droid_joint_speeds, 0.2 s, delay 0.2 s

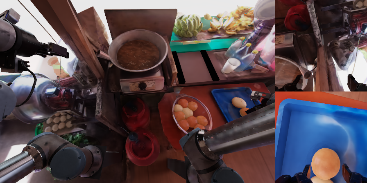R joints 32 -67 118 -140 -91 -82, 387 -666 77, 0 0 -100, -42 91 0, 65. L joints 73 -127 111 -103 -81 -15, 374 371 513, 49 1 -87, -1 100 1, 87. Camera 73 2 843, 45 9 -89, 11 -99 -5

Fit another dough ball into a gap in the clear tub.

[0.00, 0.11, 0.02, -0.11, 0.01, -0.06, 0.26, 0.00, 0.00, 0.00, 0.00, 0.00, 0.00, 0.00]
